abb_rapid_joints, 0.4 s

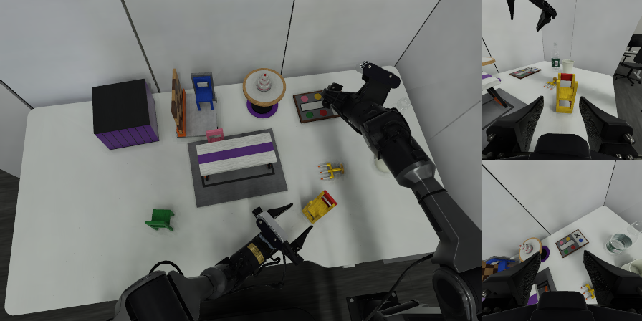R joints 8 97 -78 -22 31 52, 480 -274 238, 74 -7 -67, -36 -89 -29, 76. L joints -65 125 -49 -7 -61 2, 242 -145 90, 51 -84 -19, -85 -52 2, 65. Camera 109 12 860, 36 -4 -93, -12 -99 0
T_ROB_R: MoveAbsJ [8.5,97.2,-78.1,-22.0,30.9,51.7], vmax, fine, tool0;
T_ROB_R: g_MoveTo 76.5;
T_ROB_L: MoveAbsJ [-64.8,124.5,-48.8,-6.6,-60.6,2.4], vmax, fine, tool0;
T_ROB_L: g_MoveTo 64.7;

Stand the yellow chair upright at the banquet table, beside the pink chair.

T_ROB_R: g_MoveTo 76.9;
T_ROB_L: MoveAbsJ [-65.4,125.9,-49.1,-5.6,-62.6,2.6], vmax, fine, tool0;
T_ROB_L: g_MoveTo 65.1;
